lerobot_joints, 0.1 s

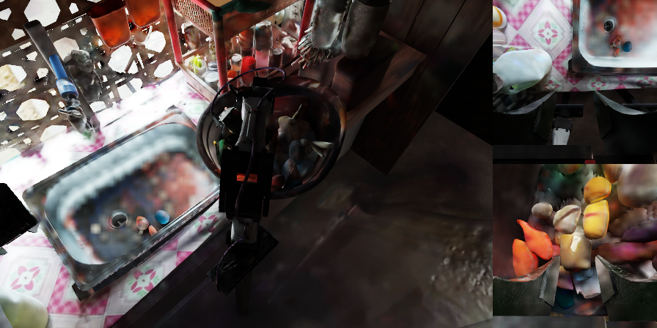R joints -51 85 71 -70 -9 -63, 161 -415 149, 19 1 -98, 22 -97 4, 57. L joints -14 87 110 -87 -6 -12, 280 152 311, 45 0 -90, 0 -100 0, 59. Camera -199 -4 941, 38 -39 -84, -70 -71 2
{"right_j1.pos": -50.8, "right_j2.pos": 84.7, "right_j3.pos": 71.4, "right_j4.pos": -70.0, "right_j5.pos": -9.0, "right_j6.pos": -63.5, "right_grip.pos": 65, "left_j1.pos": -13.6, "left_j2.pos": 87.3, "left_j3.pos": 110.5, "left_j4.pos": -87.1, "left_j5.pos": -5.7, "left_j6.pos": -12.1, "left_grip.pos": 68}

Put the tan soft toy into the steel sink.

{"right_j1.pos": -50.3, "right_j2.pos": 87.6, "right_j3.pos": 71.2, "right_j4.pos": -69.7, "right_j5.pos": -8.7, "right_j6.pos": -63.4, "right_grip.pos": 66, "left_j1.pos": -13.6, "left_j2.pos": 87.3, "left_j3.pos": 110.5, "left_j4.pos": -87.1, "left_j5.pos": -5.7, "left_j6.pos": -12.1, "left_grip.pos": 67}
